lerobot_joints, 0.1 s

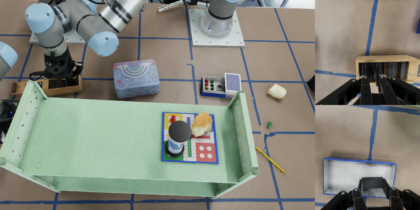R joints 72 -66 111 -137 -90 -116, 566 -413 17, 0 0 -100, 99 14 0, 47. L joints -141 -130 -80 -60 90 -61, 351 -263 43, 0 0 -100, 17 -98 0, 15. Camera 889 38 807, -49 5 -87, 1 100 5
{"right_j1.pos": 72.4, "right_j2.pos": -65.6, "right_j3.pos": 111.3, "right_j4.pos": -136.7, "right_j5.pos": -90.5, "right_j6.pos": -115.9, "right_grip.pos": 54, "left_j1.pos": -140.9, "left_j2.pos": -129.9, "left_j3.pos": -80.3, "left_j4.pos": -59.8, "left_j5.pos": 89.7, "left_j6.pos": -61.4, "left_grip.pos": 18}

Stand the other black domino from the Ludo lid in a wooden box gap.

{"right_j1.pos": 72.4, "right_j2.pos": -66.0, "right_j3.pos": 111.3, "right_j4.pos": -136.5, "right_j5.pos": -90.5, "right_j6.pos": -115.9, "right_grip.pos": 8, "left_j1.pos": -140.9, "left_j2.pos": -129.9, "left_j3.pos": -80.3, "left_j4.pos": -59.8, "left_j5.pos": 89.7, "left_j6.pos": -61.4, "left_grip.pos": 17}
